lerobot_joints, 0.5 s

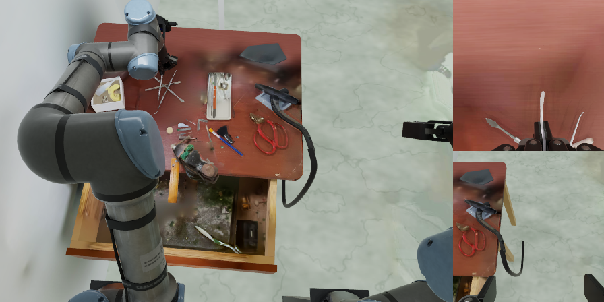R joints -73 -53 -111 -78 82 15, 368 -371 425, 49 0 -87, -1 -100 -1, 88. L joints -84 -130 -80 -53 89 9, 756 251 34, 12 -1 -99, -5 -100 0, 5. Camera 74 8 1012, 37 1 -93, 3 -100 0
{"right_j1.pos": -73.0, "right_j2.pos": -52.8, "right_j3.pos": -110.7, "right_j4.pos": -78.4, "right_j5.pos": 82.0, "right_j6.pos": 15.4, "right_grip.pos": 100, "left_j1.pos": -83.5, "left_j2.pos": -130.3, "left_j3.pos": -79.8, "left_j4.pos": -53.0, "left_j5.pos": 88.8, "left_j6.pos": 9.2, "left_grip.pos": 6}

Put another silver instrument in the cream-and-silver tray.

{"right_j1.pos": -73.0, "right_j2.pos": -52.8, "right_j3.pos": -110.7, "right_j4.pos": -78.4, "right_j5.pos": 82.0, "right_j6.pos": 15.4, "right_grip.pos": 100, "left_j1.pos": -90.4, "left_j2.pos": -121.4, "left_j3.pos": -80.9, "left_j4.pos": -66.6, "left_j5.pos": 89.9, "left_j6.pos": -1.3, "left_grip.pos": 0}
